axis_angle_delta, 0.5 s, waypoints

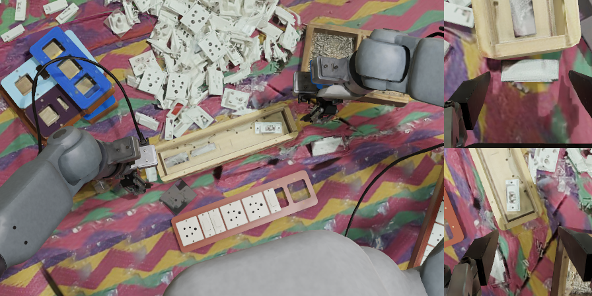R 383 -226 143, 9 33 -94, 97 -26 0, 61. L 365 119 27, -2 -35 -94, -100 6 -1, 76. Camera 100 25 1450, 18 -5 -98, -27 -96 0

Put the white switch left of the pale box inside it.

right position: 0.0 0.0 0.0; rotation: 0.18 0.98 -0.11 0.1; gripper: 6.2
left position: 0.0 -0.2 -1.2; rotation: 0.68 0.66 -0.32 0.7; gripper: 1.6
